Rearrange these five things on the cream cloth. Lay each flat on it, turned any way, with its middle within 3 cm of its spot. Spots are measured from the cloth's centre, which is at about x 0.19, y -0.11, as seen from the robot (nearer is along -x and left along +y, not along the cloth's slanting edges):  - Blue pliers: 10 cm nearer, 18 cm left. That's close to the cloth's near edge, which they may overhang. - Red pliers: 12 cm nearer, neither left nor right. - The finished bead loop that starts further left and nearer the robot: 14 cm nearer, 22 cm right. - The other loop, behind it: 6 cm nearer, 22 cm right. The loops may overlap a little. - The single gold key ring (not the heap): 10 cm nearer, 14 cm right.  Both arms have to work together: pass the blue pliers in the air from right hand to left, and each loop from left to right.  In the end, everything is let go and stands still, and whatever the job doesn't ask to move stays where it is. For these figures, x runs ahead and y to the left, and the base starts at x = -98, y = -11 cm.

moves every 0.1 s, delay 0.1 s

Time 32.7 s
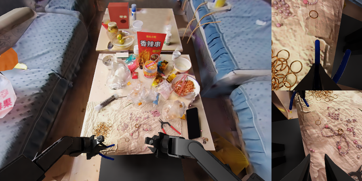C559 R518663270441579516520495598027e598598216 L460686267564577504528481406007e406588228

R478513507497501488500 L501503504
R462512510496501489500 L501500505501500500514
R457512512497500489500 L501500506501500500514
R465515512497500487505 L500491505501500500512
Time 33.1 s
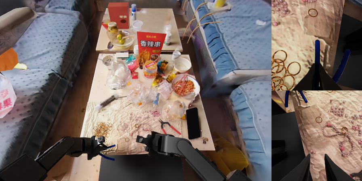C559 R511667272458590512520496598027e588602219 L460687267563577503528481406018e406588228

R468517510496500486505 L499481505
R469516509496500488505 L492470506502498502500
R469514508496500490500 L480467502502497506500
R478513506497499491500 L480472496502498506500
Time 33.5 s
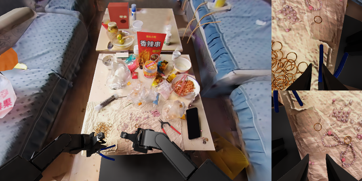C559 R501673275475597507521498598032e572606225 L457679270559581506532484407019e403585225

R478513505497499491500 L479476500502499506500
R481513506497500490500 L477478504502498506500
R478512505497500492500 L472481504503497506500
R483508505498499494500e483499523 L479487499501498504500
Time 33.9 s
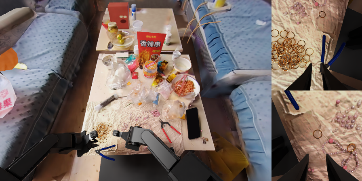C559 R494677277487599504522499597033e562606232 L448671271551586509535489407019e397580219

R488512503498499493500e486498525 L491494496
R490515504498498492500 L499497498
R490516502497499492500 L499499497
R487510502498499494500 L498499497
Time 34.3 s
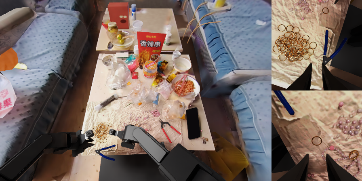C559 R492682277496600500523501597033e557605238 L446670271549586510536490407019e395577218

R492509502499498496500 L498499496
R497509502500498497500e495497517 L498499497
R498509502e497497517 L498500497
R499506504501498498500 L498500499
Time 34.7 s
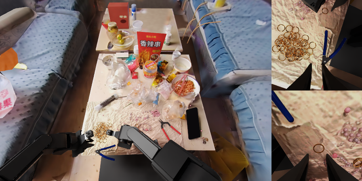C559 R489685277499600499522501598033e553605242 L446669271550586510536490407019e395577217

R500507503
R498508502
R500506503
R499502504e498498511
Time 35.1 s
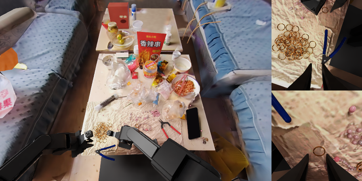C559 R491688277500600498523502597033e552604244 L446669271549586510536490407019e395577217

R496499505e498498510
R498500505
R500501504
R499501503
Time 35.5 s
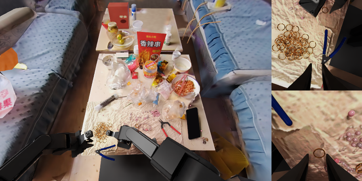C559 R489687277499600499523501597033e552604246 L446669271549586510536490407019e395577217

R499500503
R500500503
hold
hold
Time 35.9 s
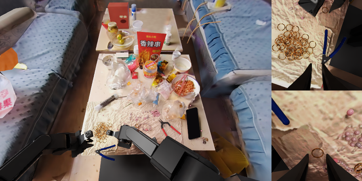C559 R490687278500600499522501598033e552604247 L446669271549586510536490407019e395577217

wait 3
R498502501
R496504501
R496504500
R494503499500499500500
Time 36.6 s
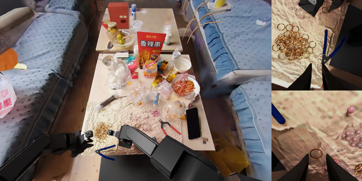C559 R490689278501600499522501597033e551603248 L446669271549586510536490407019e395577217

R496501500e497498507
R496500500e498499506
hold
R500501498
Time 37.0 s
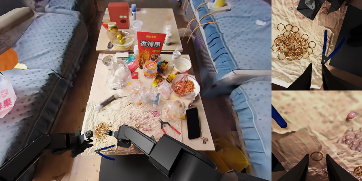C559 R489689279501600500521500598033e551603249 L446669271549586510536490407019e395577217

R500501498
R500501498
R499501498
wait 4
R500501500500500500496
hold
R501502500500500499493
hold
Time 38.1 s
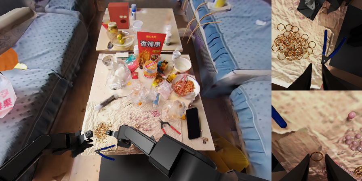C559 R489689279501600500522500598027e550603249 L446669271549586510536490407019e395577217

R500502499499500500491
R501502499499500500493
R502502500500500499495
R502502500
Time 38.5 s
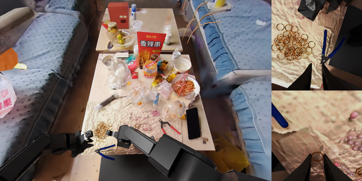C559 R489689278501600500522500598023e551603249 L446669271549586510536490407019e395577217

hold
R501496500500500500506
R501490499
R497477502e513502499
R496470502e517503498
R498480505503498502500
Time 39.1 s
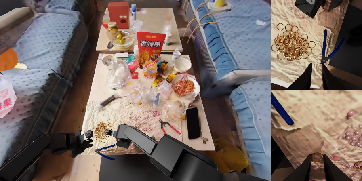C559 R489683278504600499522500598023e552603249 L446669271549586510536490407019e395577217

R495490502502500503500
R496496499
R496497498
R497497499
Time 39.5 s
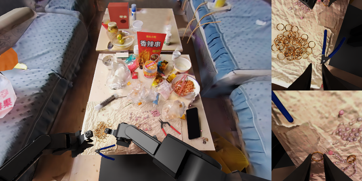C559 R489681279502600500522499598023e554603249 L446669271549586510536490407019e395577217

R497497499
R498498499
hold
hold
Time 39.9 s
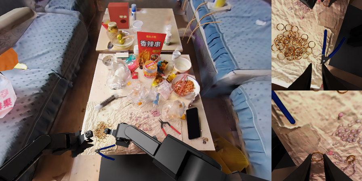C559 R488680279501600501522499598023e555603248 L446669271549586510536490407019e395577217

hold
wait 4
R515500502500508500500
R530499504500517500500
R526501503499512500500
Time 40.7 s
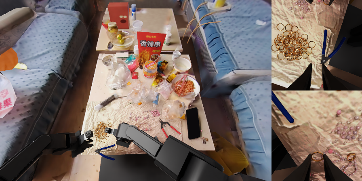C559 R493680279501600500532499595023e557604246 L446669271549586510536490407019e395577217

R525500505500512500500
R526497509501518501500
R530496507501520502500
R541500507500520499500e525501485
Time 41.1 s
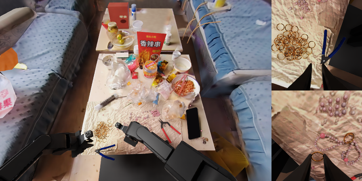C559 R504680281500600500552500586023e565605240 L446669271549586510536490407019e395577217

R526500506500512499500e517500495
R522497509501511500500
R527497509501517501500
R534497508501521501500
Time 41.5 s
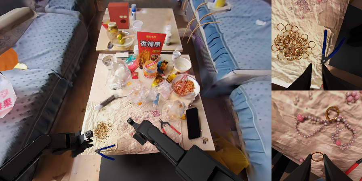C559 R514679283500600500569500573023e572605235 L446669271549586510536490407019e395577217

R542500506500521499500
R525500505500512499500
R520500507501512501500
R526502508501517501500
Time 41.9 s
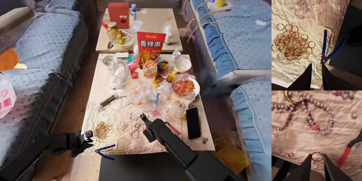C559 R527680284501600500583500556023e577605230 L446669271549586510536490407019e395577217

R528513506500514500500
R521523503500508499500
R512523500498504498500
R506519498497502499500
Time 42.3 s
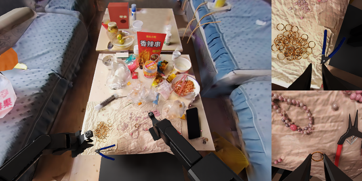C559 R535686284501600500590499544023e578605228 L446669271549586510536490407019e395577217

R502509505
R501503507
R499501506500501500514
R499501505500501500514
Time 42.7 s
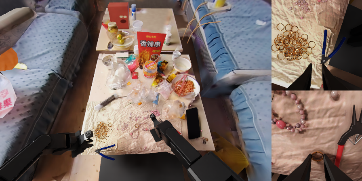C559 R536688285502600499590499543027e578605229 L446669271549586510536490407019e395577217

R497500504500501500509
R497500501
R498500501
hold
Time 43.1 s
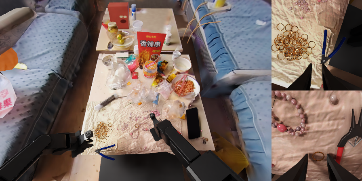C559 R535688285501600499590499543035e577605229 L446669271549586510536490407019e395577217

R501497501
R500494500
R501485503504499502500
R503477505507498503500
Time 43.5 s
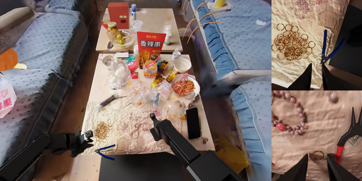C559 R535686287500600500590500543035e579605229 L446669271549586510536490407019e395577217

R512482507510498504496
R521493506510498504500
R523498504508499503500
R514498501505499502500
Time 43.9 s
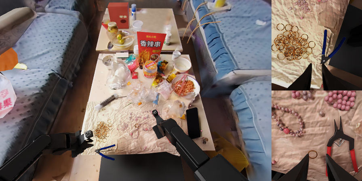C559 R539681291494599514589499545032e583604226 L446669271549586510536490407019e395577217

R509500499504499502500
R507502500505499503500
R512504498503499501500
R513506497502499501500
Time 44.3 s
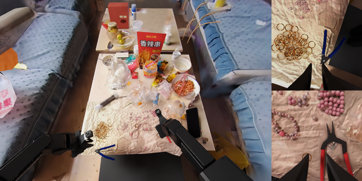C559 R541681293490597521589499546032e586603225 L446669271549586510536490407019e395577217

R510505496502500501500
R510508493
R508511492
R507510492
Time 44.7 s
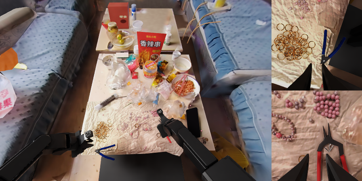C559 R542682294488596523589500546032e588602225 L446669271549586510536490407019e395577217

R506506493
R503503496
R503502496
R503502496
R503502496
R503502496
R503502497
R503502497
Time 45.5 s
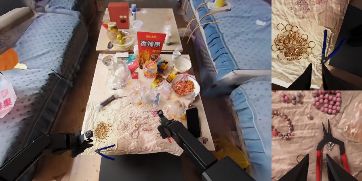C559 R542684293489597522589500546032e588602224 L446669271549586510536490407019e395577217

R502502497
R501501498
hold
hold
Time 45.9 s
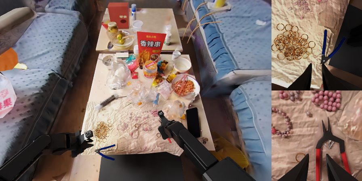C559 R543684292489597522589500546032e588602224 L446669271549586510536490407019e395577217

hold
R501504500501500500500
R501507500502500501500
R503511497
R504512496
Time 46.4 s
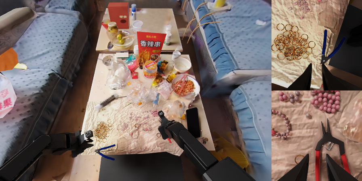C559 R543685293488596525589499546032e588602224 L446669271549586510536490407019e395577217

R502510498
R500507500
R498503501500500500491
R497501502500500500491
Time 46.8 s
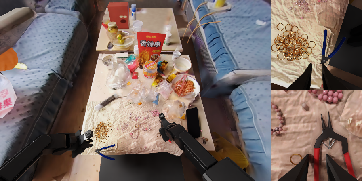C559 R545689291489597523589499546027e588602224 L446669271549586510536490407019e395577217

R496500502500500501473
R496500503500500501478
R497500503500500500492
R497500503500500500494
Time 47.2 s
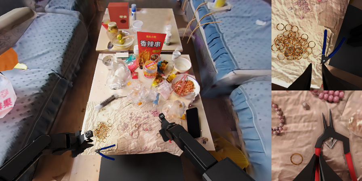C559 R545689291488597523589500546006e588602224 L446669271549586510536490407019e395577217

R497500503500500500494
R499500503500500500494
R499494502
R499489502
R492479497501494501494
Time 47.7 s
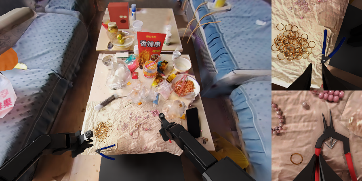C559 R545688291489597521589499546006e589602224 L446669271549586510536490407019e395577217

R484471495502489501494
R477477486502484501494
R471486481502481501494
R468492477501480501494
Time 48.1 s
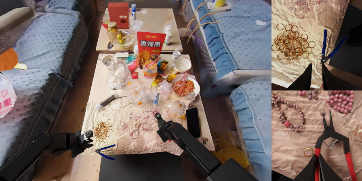C559 R537680288485597520578499563006e591601224 L446669271549586510536490407019e395577217

R469495477501480501494
R470496478501480500494
R470495480501480500494
R469493483501481501494
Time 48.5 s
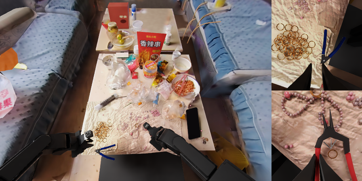C559 R525681276480597513557500582006e590602226 L446669271549586510536490407019e395577217

R468491487502481501494
R466491487502481502494
R465492484501481502494
R464493484501481502494
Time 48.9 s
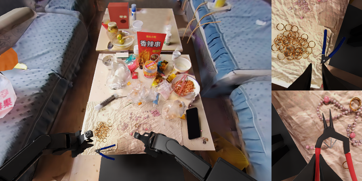C559 R516680269478597507532500595006e588602230 L446669271549586510536490407019e395577217

R466494486501484502494
R475496490501488501494
R483503492501492501494
R486507494501495501494
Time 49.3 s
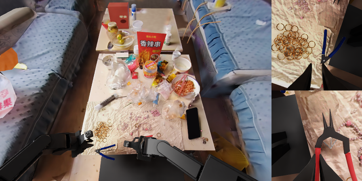C559 R506679265475597504515499599006e584603234 L446669271549586510536490407019e395577217

R487507494500496500494
R487505494500497500494
R488503496500497501494
R492501498
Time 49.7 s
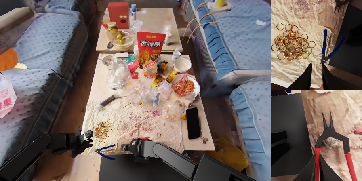C559 R504682262476597503511500599006e582603235 L446669271549586510536490407019e395577217

R495502500
R495504501
R495506500
R494505500
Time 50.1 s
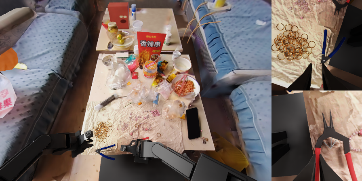C559 R504685262476597502510500600006e581604236 L446669271549586510536490407019e395577217

R494501500
R494498501
R494497501
R494497501
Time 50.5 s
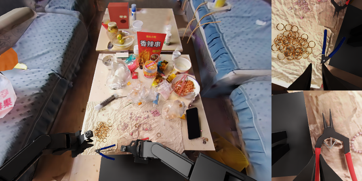C559 R504686262476597502510501600006e580604236 L446669271549586510536490407019e395577217

R494497501
R494497501
R496498501
R498499501
hold
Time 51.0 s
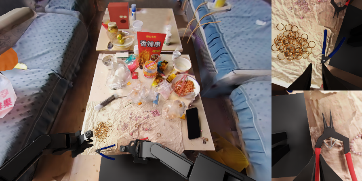C559 R503685262475597502509500600006e579604236 L446669271549586510536490407019e395577217

hold
R500504501
R501508501
R502510500
R505510498
R504507497499499499516
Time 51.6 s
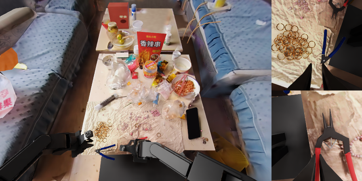C559 R502687263474597503509500600006e579604237 L446669271549586510536490407019e395577217

R502505498500499499516
R502503499500500499513
R502503497
R503504497
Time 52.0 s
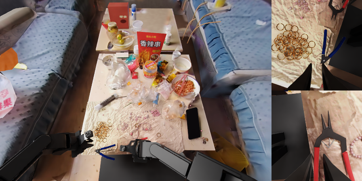C559 R502687263474597503508499600020e579604237 L446669271549586510536490407019e395577217

R502503497
R503503497
R502492498
R503482498
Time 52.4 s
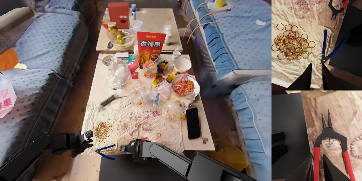C559 R503688263477597503508499600020e580604237 L446669271549586510536490407019e395577217

R509472504501499506500
R522472507501499509500
R533479508501499506500
R533487510501499506508 L514502505500501503509
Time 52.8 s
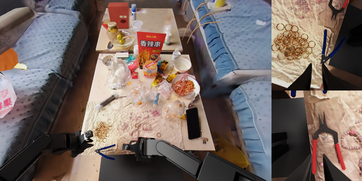C559 R509678265469595503506499600020e589601237 L446669271549586510536490407019e396578217

R529489511501499509508 L528503509499502506509
R537493514502499507500 L546500516500502504506
R531497513502500503500 L540497518
R528495515502499504508 L536495521502502500509
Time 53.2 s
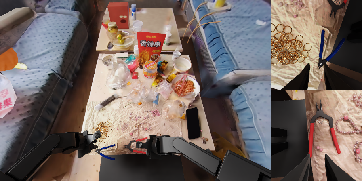C559 R521677267461592502505500600027e601596237 L455671271541591505535489407027e401583218

R527492514501498508508 L531499519500502506508
R538494517501499506500 L545499523501502504505
R535498515 L541496518
R530498513501500503508 L534497518501502501509
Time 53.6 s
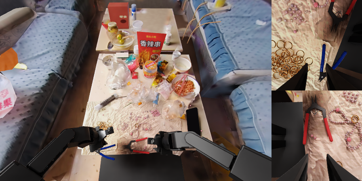C559 R530674272452588502502499600034e609591240 L467672276535594503534491406034e409590222

R529496512500499507508 L530500518500502506509
R543499516501499504500 L546498524501502504505
R540503513 L538498516
R535503510500499501505 L529501515501502503508
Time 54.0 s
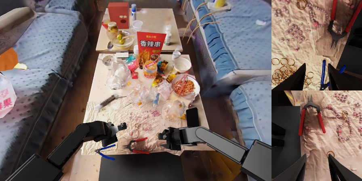C559 R540672276443582501501499600041e616586243 L479671280529596502532492405042e419596227

R532498510500498506505 L525504516500503508508
R541499517501498504500 L542502521500503506505
R539503511 L537498517
R536504508499500500500 L531500515500502503509
